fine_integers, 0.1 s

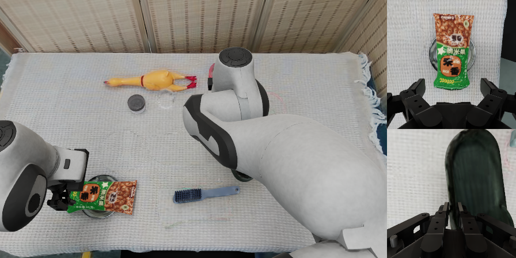R 594 -101 118, -2 -2 -100, 13 -99 1, 13. L 376 299 169, 0 0 -100, -100 -5 0, 85. Camera 224 -29 893, 42 2 -91, 6 -100 0
59437,-10092,11785,31194,1986,-376,1251,37564,29896,16911,-22756,21633,-7,8474

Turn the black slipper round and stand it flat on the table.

58713,-9774,11682,29985,9498,-36,30,37556,29892,16910,-22764,21642,-1,8496
